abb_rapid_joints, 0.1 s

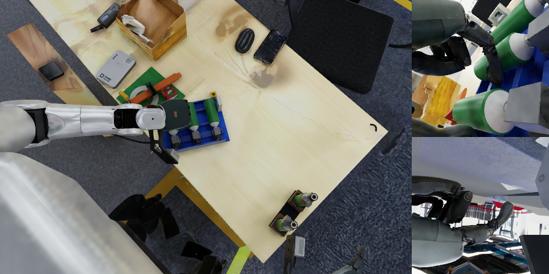R joints 19 11 -9 -118 88 4 -7, 323 -330 174, 55 -15 -82, 81 -14 57, 97, tips 24 51 126, -1 198 134, -23 94 76, -48 99 82, -69 120 74. L joints -17 32 -48 -90 -72 -33 5, 345 243 40, 11 36 -93, -81 57 13, 46, tips 20 -61 78, 10 -148 142, -18 -102 65, -33 -120 76, -54 -128 64. Camera 180 -41 901, 23 20 -95, 66 -75 0
T_ROB_R: MoveAbsJ [19.2,10.6,-9.1,-117.5,88.5,3.9,-6.7], vmax, fine, tool0;
T_ROB_R: g_MoveTo 97.0;
T_ROB_R: Set_thumb [23.6,51.0,126.3];
T_ROB_R: Set_index [-0.6,198.4,133.8];
T_ROB_R: Set_middle [-22.6,94.1,76.0];
T_ROB_R: Set_ring [-47.5,98.8,82.4];
T_ROB_R: Set_little [-69.0,120.5,74.2];
T_ROB_L: MoveAbsJ [-17.0,31.9,-48.1,-89.9,-71.9,-33.3,4.9], vmax, fine, tool0;
T_ROB_L: g_MoveTo 46.2;
T_ROB_L: Set_thumb [19.7,-61.5,78.0];
T_ROB_L: Set_index [10.4,-148.3,141.5];
T_ROB_L: Set_middle [-17.9,-101.5,65.4];
T_ROB_L: Set_ring [-32.9,-120.0,75.8];
T_ROB_L: Set_little [-54.1,-128.1,63.9];

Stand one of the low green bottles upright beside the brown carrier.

T_ROB_L: MoveAbsJ [-17.1,31.7,-49.0,-87.9,-72.1,-31.7,5.2], vmax, fine, tool0;
T_ROB_L: g_MoveTo 9.8;
T_ROB_L: Set_thumb [19.9,-62.9,79.1];
T_ROB_L: Set_index [9.5,-139.6,139.2];
